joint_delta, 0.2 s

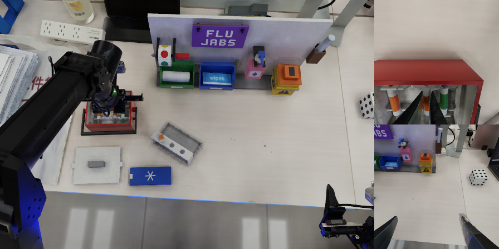R joints -1 25 34 -36 -6 -4, 233 -295 208, 87 7 -50, 9 -100 1, 83. L joints -14 125 101 -58 -2 -17, 437 214 33, 9 1 -100, 9 -100 0, 9. Camera 162 13 759, 31 1 -95, 5 -100 1

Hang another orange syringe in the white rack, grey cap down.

R500500500500500500501 L499493514478499498491
